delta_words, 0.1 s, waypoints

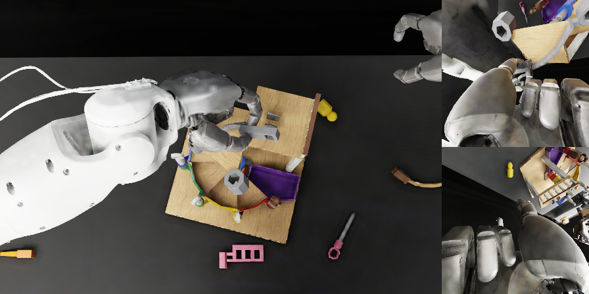R 308 780 316, -26 97 2, -8 0 -100, 53, tips -55 -63 199, -52 -127 199, -26 -77 96, -8 -80 90, 10 -86 79. L 44 714 169, 54 79 -29, 24 18 95, 10, tips -43 86 190, -42 103 190, -25 79 99, -6 81 93, 14 87 84. Camera 1030, 0 98 20, 100 0 0

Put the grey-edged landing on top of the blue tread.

R right 0 tipaway 0 open 2t500500500i500501500r500500500l500500500 L right 13 down 60 away 50 tipaway 13 cw 2 tipleft 17 close 10i500500500m500500500
